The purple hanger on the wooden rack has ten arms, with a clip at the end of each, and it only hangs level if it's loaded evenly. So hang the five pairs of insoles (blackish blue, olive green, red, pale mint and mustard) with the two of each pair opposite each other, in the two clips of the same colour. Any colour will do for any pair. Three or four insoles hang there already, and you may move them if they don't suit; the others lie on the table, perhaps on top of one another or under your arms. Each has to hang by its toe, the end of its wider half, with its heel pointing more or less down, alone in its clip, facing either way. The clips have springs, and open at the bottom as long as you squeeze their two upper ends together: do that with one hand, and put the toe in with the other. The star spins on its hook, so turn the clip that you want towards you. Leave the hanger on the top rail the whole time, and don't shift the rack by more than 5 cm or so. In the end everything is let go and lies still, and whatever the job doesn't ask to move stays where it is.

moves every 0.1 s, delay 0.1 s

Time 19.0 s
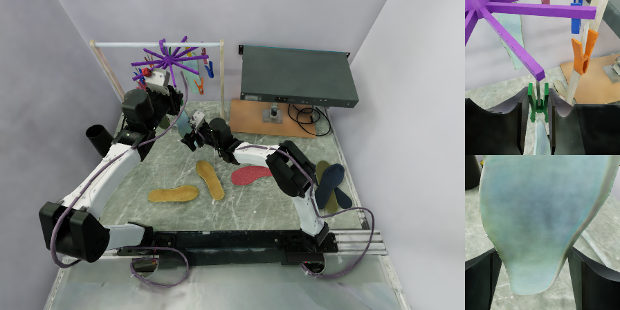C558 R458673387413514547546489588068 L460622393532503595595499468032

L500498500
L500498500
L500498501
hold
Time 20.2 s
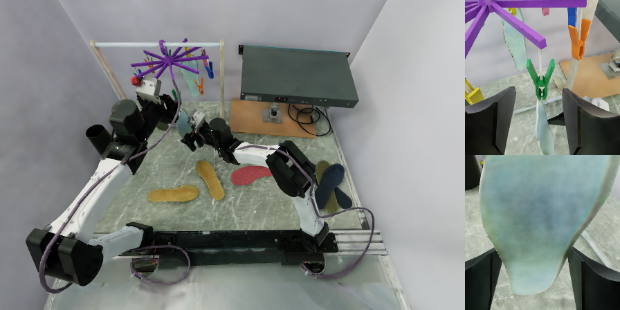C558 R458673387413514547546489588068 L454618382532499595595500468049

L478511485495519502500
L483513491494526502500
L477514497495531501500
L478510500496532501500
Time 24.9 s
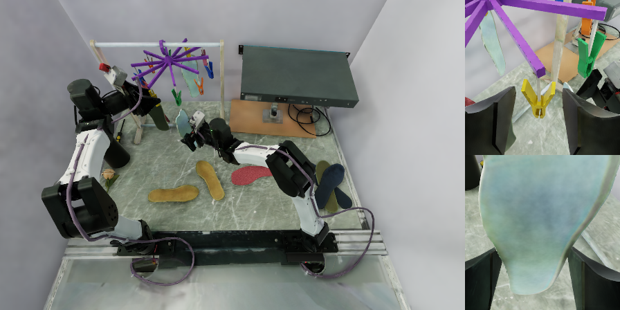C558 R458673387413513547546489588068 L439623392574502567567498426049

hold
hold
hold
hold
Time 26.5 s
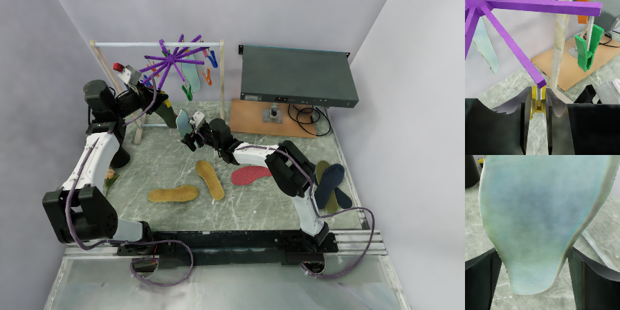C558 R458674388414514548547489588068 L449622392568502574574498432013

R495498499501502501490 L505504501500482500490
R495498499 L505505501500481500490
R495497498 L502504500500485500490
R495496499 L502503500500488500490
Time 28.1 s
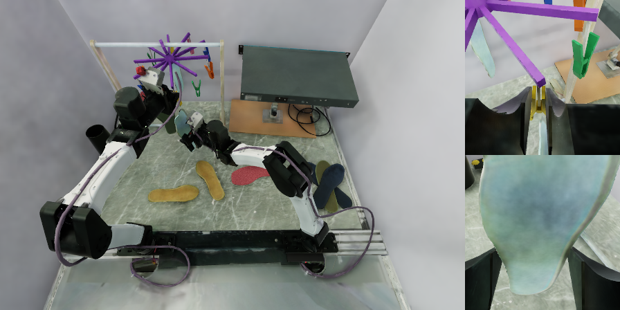C558 R457674388415513551550488586068 L457622394539502592592499461013

L501501498
L503500498
L504500498
L503500498
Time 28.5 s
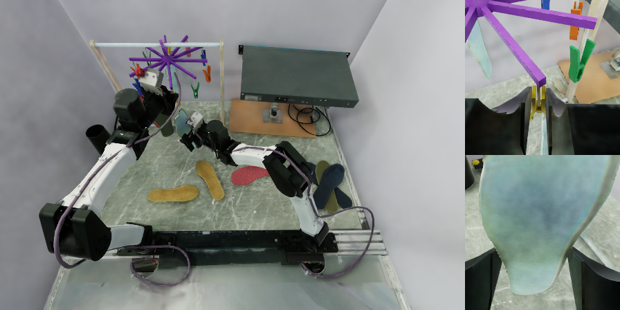C558 R457674388415513551550488586068 L456623394538502593593499463013

L503500499
L503500499
L502500499
hold
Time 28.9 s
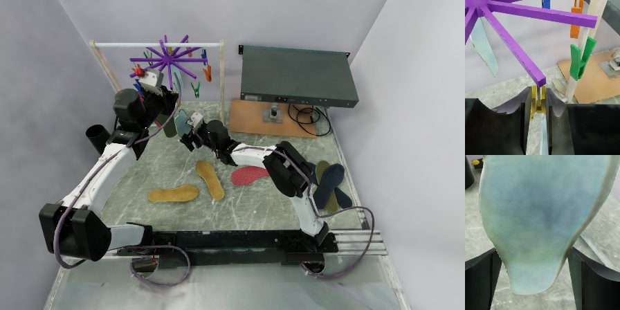C558 R457674388415513551550488586068 L456623394538502592592499462013

hold
hold
hold
hold
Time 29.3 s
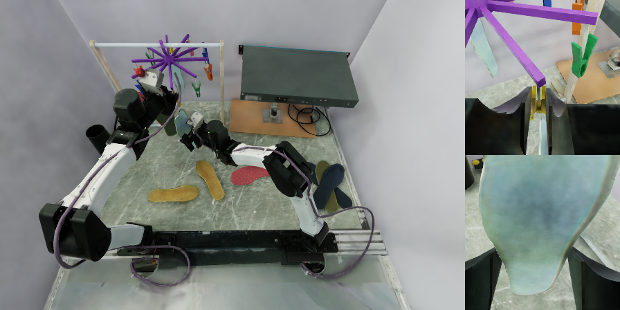C558 R457674388415513551550488586068 L457622393539502592592499461013

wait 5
R499494500
R499488500
R498484500
R499480499
R500478499
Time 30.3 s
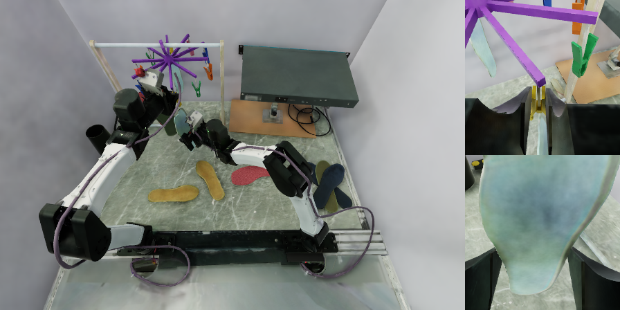C558 R456673388415514551550488586068 L457622393539502592592499461013

R500476498
R500467498
R500456498
R500458497
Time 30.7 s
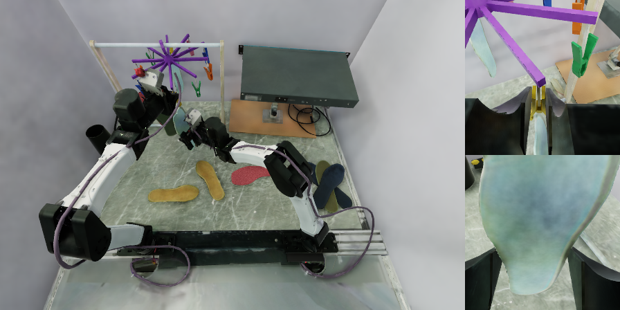C558 R456672389416516551550489586068 L457622393539502592592499461013

R501463496502500503490
R502473496
R502482496
R502485496
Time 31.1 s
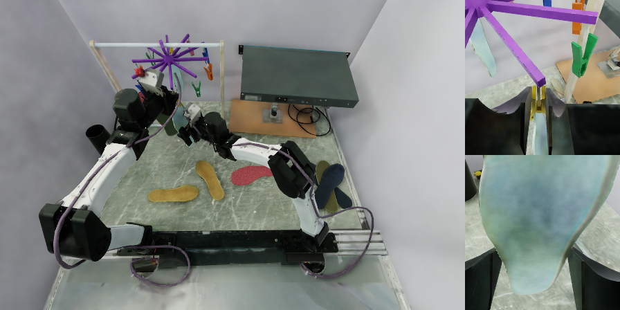C558 R455666389415514551550489586068 L457622393539502592592499461013

R502484496
R501484497
R501485497
R500491498
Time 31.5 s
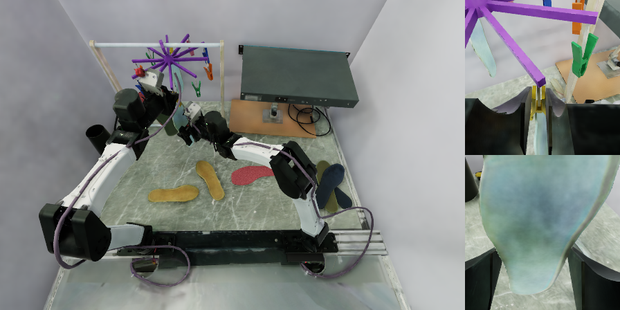C558 R456664388415514551550489586068 L457622393539502592592499461013

R499498499
R499503500
R499505500
R499504501
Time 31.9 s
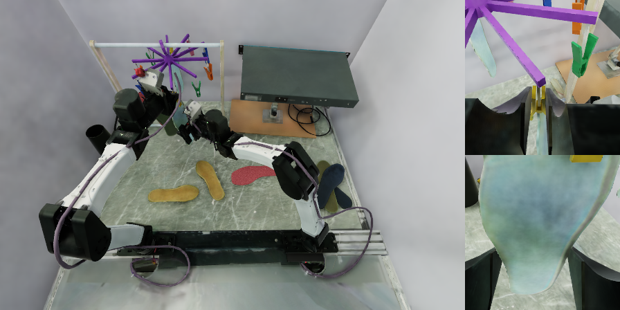C558 R456661388415513551550488586068 L457622393539502592592499461013

R499504501
R499504501
R499504501
R500504501
R499504501
R499504501
R499503501499500499516 L500501500500500500537
R500504501499500499516 L500501500500500500537
R500505500499500499515 L500501500500500500532
R500506500 L498497502
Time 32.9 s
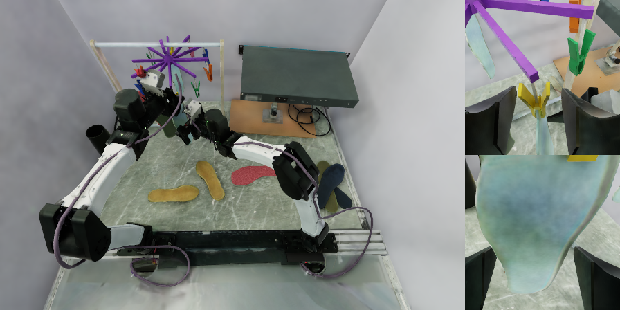C558 R456660388415512552550488586082 L458624393541504591591498459048

R500507500 L497494503503498500500
R500507500 L497494503503498500500
R500506500 L497494503503498500500
R500506500 L497494503503498500500
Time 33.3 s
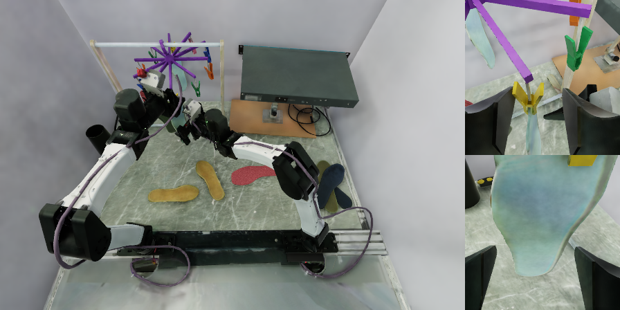C558 R456660388415512552550488586083 L458624393542505591591498459049

R500506500 L498494502503498500500
R500505500 L498495502
R500503500 L499497501
L499499501
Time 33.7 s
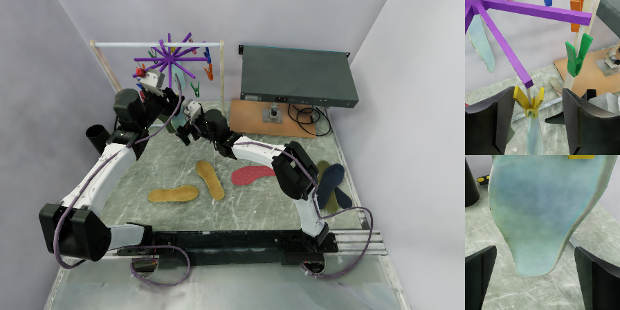C558 R456662388415513552550489586083 L457623393540502591591499460049

hold
R511502489
R521504478
R530505468
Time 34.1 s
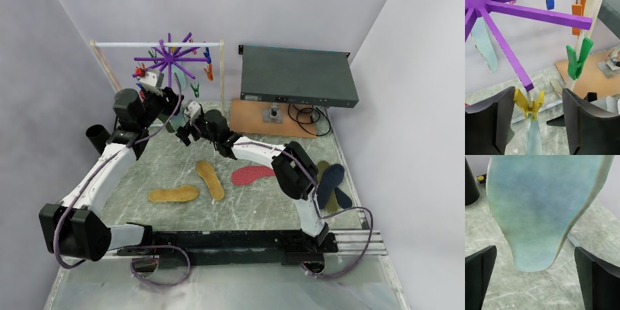C558 R457665387416515551550489586083 L457622393540502592592499460049

R525487473503500503500
R522468474504502505500
R522464474503503505500
R526476471500504502500
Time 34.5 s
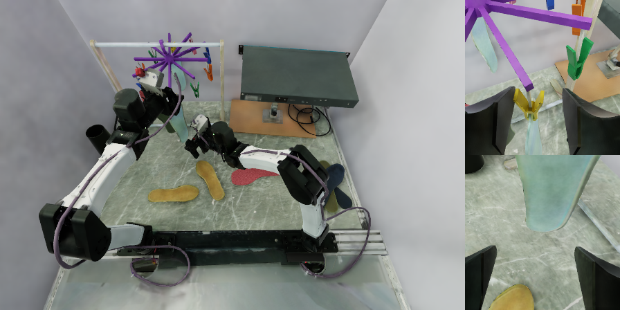C558 R465672378417523551550491586083 L457622393540502592592499460049

R522488475494506496500 L493503500499508500500
R517499482489508491500 L486504500499516500500
R515510486484510487500 L478505501499523500500
R514513487481511484500 L476506501500528500500
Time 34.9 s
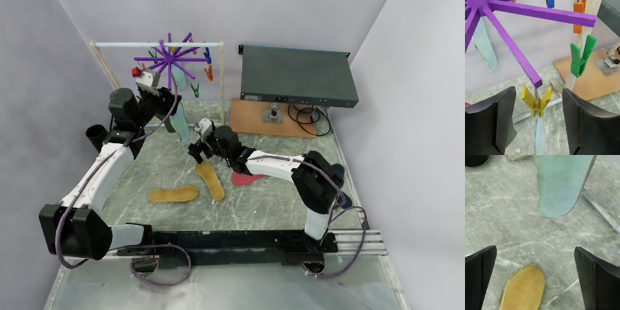C558 R470671371420530553553494584083 L453623394544502590590499456049

R514509487481512484500 L479502500501528500500
R515510487481512484500 L479495499503526500500
R517517485480512483500 L478490501504520500500
R519526485478512481500 L476490505504514501500
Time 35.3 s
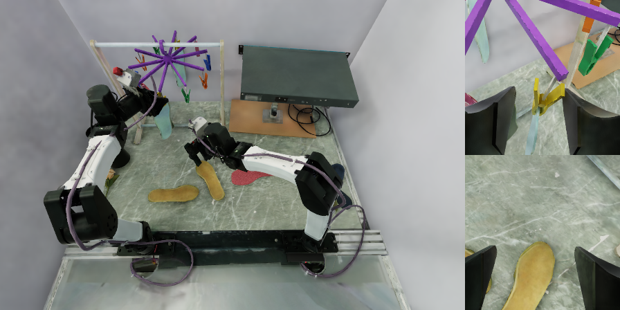C558 R471673367431549553561500579083 L442628396560504580580495441049

R519532484477512479500 L471492498504510501500
R519533483476512479500 L466493490503507501500
R518526485482509483500 L474492488503505501500
R518521485484508485500 L480492478502506501500
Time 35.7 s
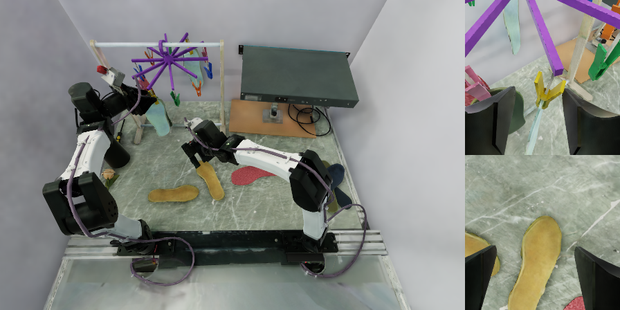C558 R474679364445569548569505572083 L431627396564502576576496436049

R517518486486507486500 L486492469502508501500
R514515488486507487500 L486492462501509501500
R512515487486507487500 L503491460501507500500
R514517485485508486500 L526491464500507500500
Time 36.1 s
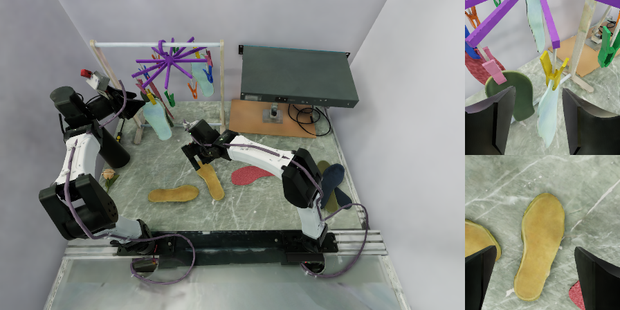C558 R476684361457580541574506567083 L423626390566501575575499434049

R515516485485507486500 L542494469498507499500
R516518483483508484500 L547493476498498499500
R518519482482509483500 L542498482496488498500
R517515484484507485500 L528503489495485497500
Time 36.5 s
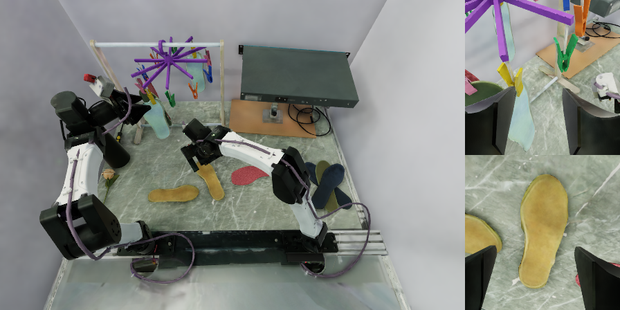C558 R477688359468589532579506561083 L435621381570499571571503430049

R518516482484507485500 L519504495494482497500
R519514481485506486500 L511507501494480497500
R516511483485506488500 L510512503492480497500
R516510483487505489500 L510512501492483497500
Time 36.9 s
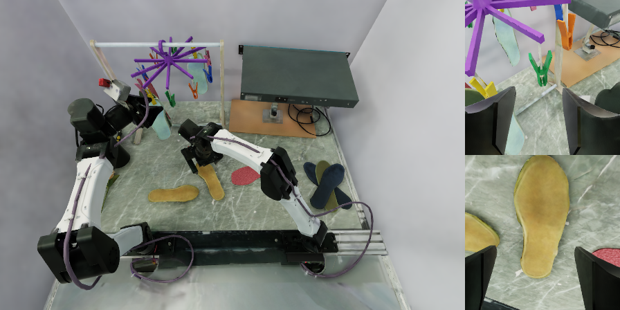C558 R479692356481595523584504555083 L445619378561498579579504439049

R515510485487504490500 L501508501494486498500
R515509486488504490500 L494509502494490498500
R513509487489504491500 L493511502494493498500
R514509488489504491500 L495511501494496498500
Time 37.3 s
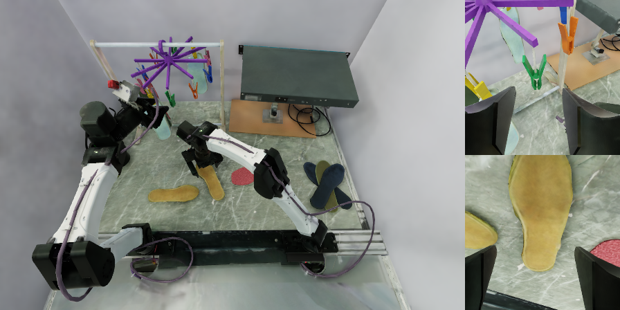C558 R480696354488598515586502551083 L447619378552499585585502448049

R515508488489504491500 L498510500495498498500
R514507489489504491500 L499509499495499498500
R514504490491503493500 L500508499496499499500
R514502490492502494500 L500505498
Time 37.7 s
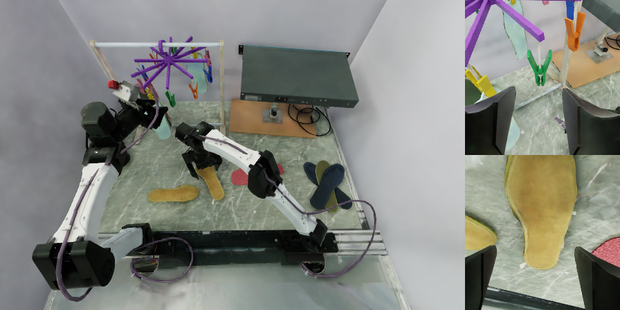C558 R480699353493599509587501549083 L446621378550501587587500450049

R515499491494501495500 L500502499
R512498493495501496500
R510498495496501496500 L501498499
R510498495496501497500 L501497499
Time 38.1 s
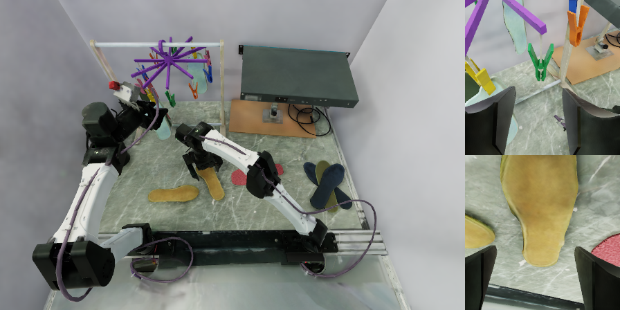C558 R481699351496600506588501548083 L446622378549503587587498451049

R508499496497501497500 L501497499
R507500497498501498500 L501498500
R506500498
R504500500
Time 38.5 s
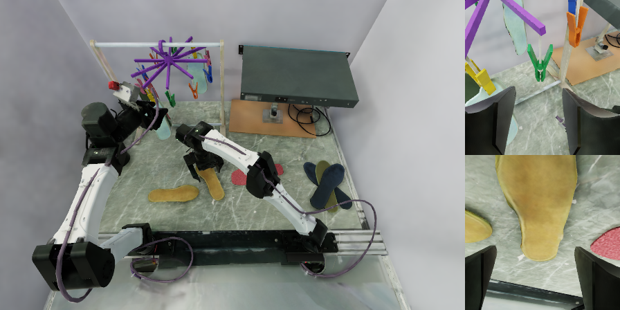C558 R483699350498600504588500548083 L446622378549502587587499451049

R502498501
R500496502
R499496502
R498495501
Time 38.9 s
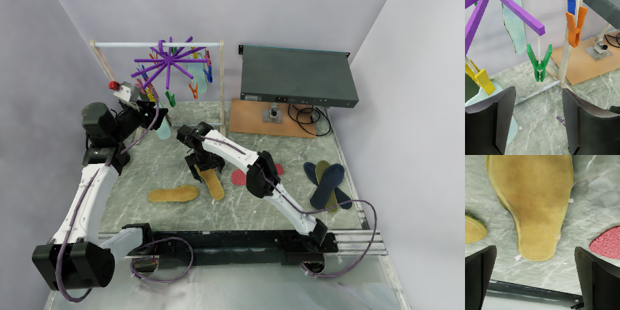C558 R484700349500600502588499547083 L446622378549502587587499451049

R497494502
R497494502
R497494502
R497508504 L505500510
R497519505501501502500 L510500518
R498523505 L510500521500499500500
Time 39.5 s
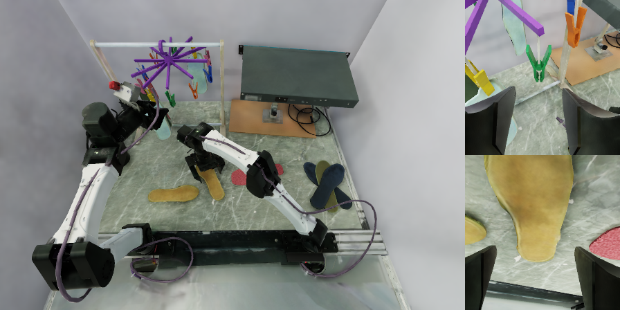C558 R484701349500600503588499547083 L447622378550503587587499450049

R497524506 L508496524
R495520506 L505487522504496500500
R495518504 L505481520506497500500
R496514503 L504482516505497500500
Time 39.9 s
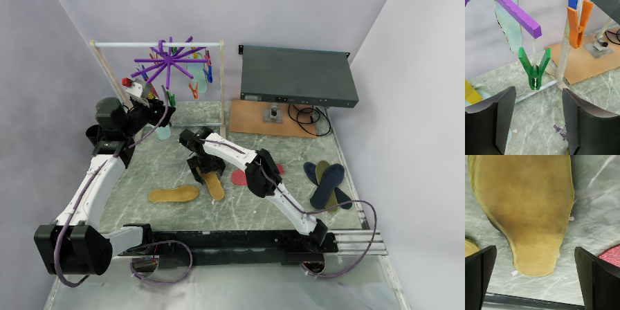C558 R484707350500600503589499546083 L451626384550506587587497450049

R497510502 L502484514505498500500
R497507502 L501484513504498500500
R498507501 L502485512504499500500
R499507500 L503486512504499500500
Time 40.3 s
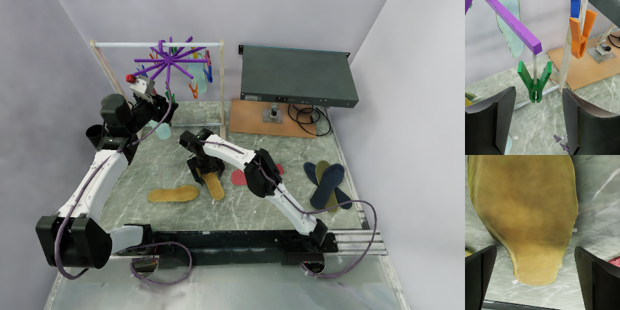C558 R483710351498600504589500546083 L453626388549505587587497451049

R500508499 L503486512504499500500
R500507500 L503486512504499500500
R500506500 L501486510504499500500
R500507499 L500486507504499500500
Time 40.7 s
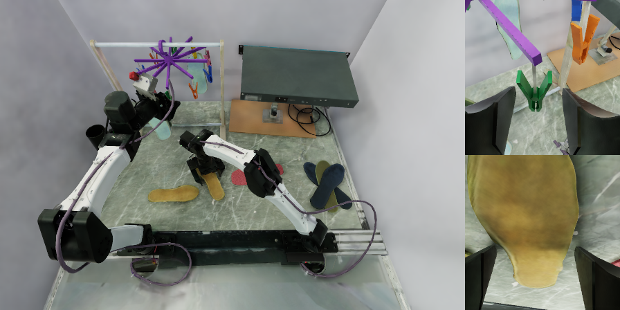C558 R483710351498600504589500546083 L454626390548505587587497452049

R500506500 L499486504504499500500
R500506500 L499485504504499500500
R500506500 L499485503504500500500
R500506499 L499485503504500500500
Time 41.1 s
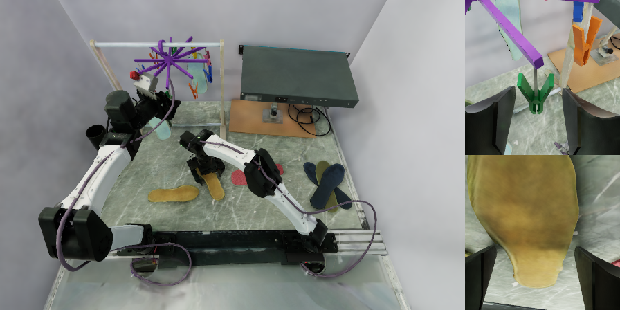C558 R483710351498600504589500546083 L454626391548505588588498452049

R500506500 L499488503503500500500
R500506500 L499493502
R500506500 L499499502
R500506500 L499502501
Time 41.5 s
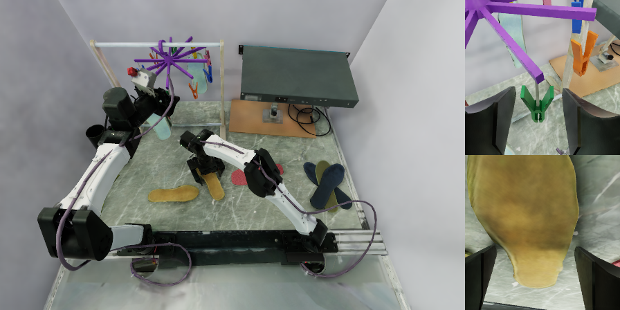C558 R483710351498600503589500546083 L454622392548502588588499452049

R500506500
R500505500
R500505500
R500505500
R500505500
R500505500
R500505500
R500504500500500499460 L500500500500500500460
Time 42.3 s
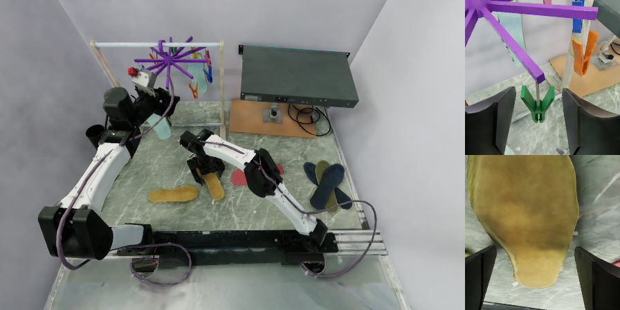C558 R483710351498600503589500546083 L454622392548502588588499452049

R500502500500500499460 L500500500500500500460
R500501499500500499460 L500500499500500500461
R501501500500500499460 L501502499500500500486
R501501500500500499460 L501502499500500500486
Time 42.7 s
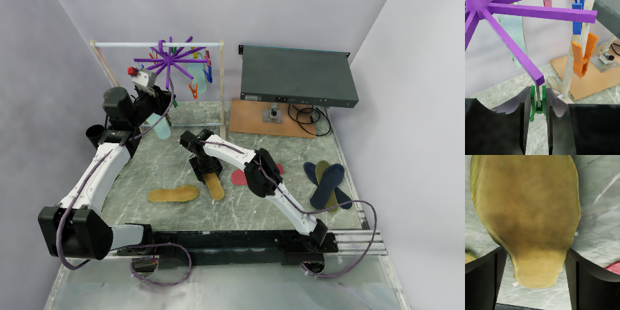C558 R483710351497600504589501546060 L454622392548502588588499452014

R501501500500501499460 L500502499500500500486
R500486501 L504502502500496500490
R499472503 L508501504500492500490
R499465503 L510501504500490500490
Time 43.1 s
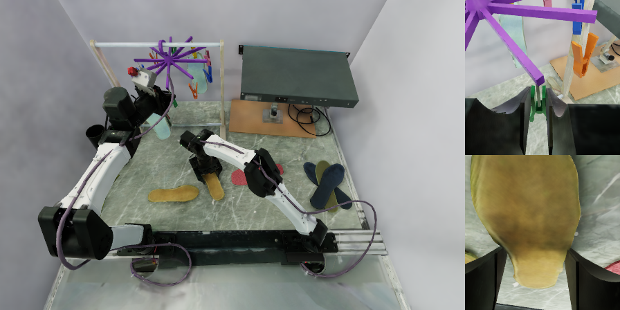C558 R483710351497600504589501546060 L455622392547502588588499453014

R501455503502499501490 L506501504500492500490
R507453501504497502490 L500502503499495500490
R510459499503497501490 L498502502499497500490
R506454504509495506490 L498502501
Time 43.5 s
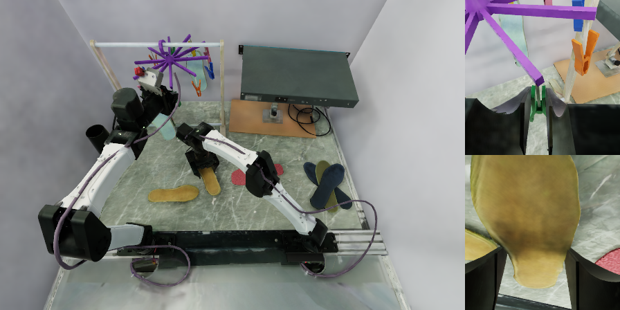C558 R479702354493599507589503546060 L457622393541502591591500459014

R503445508514494512490 L499502501
R499439513519492517490
R490434520523491523490
R483439526525491525490
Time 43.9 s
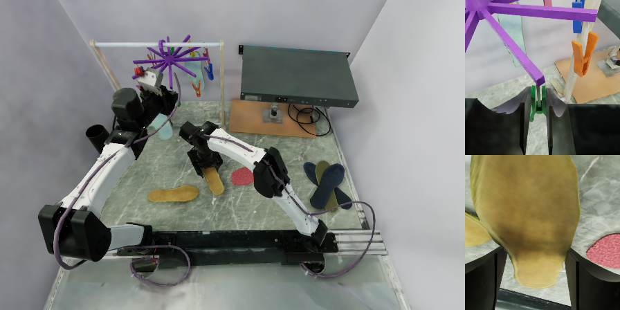C558 R482695353487598513587505549060 L457622393540502591591500460014

R483447526525491524490
R483454526525491523490
R484455526525491523490
R482453527526491524490
